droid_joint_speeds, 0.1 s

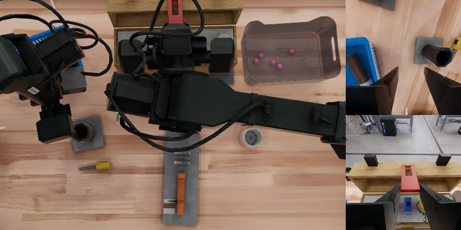R joints -10 130 123 -66 56 70, 224 -4 211, 86 1 -51, 1 -100 0, 26. L joints 32 87 60 -61 10 17, 110 228 94, -12 -11 -99, -96 -24 15, 38. Camera 2 1 858, 11 0 -99, 0 -100 0

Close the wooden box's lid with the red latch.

[0.11, 0.02, -0.02, -0.11, 0.01, 0.12, 0.72, 0.00, 0.00, 0.00, 0.00, 0.00, 0.00, 0.53]
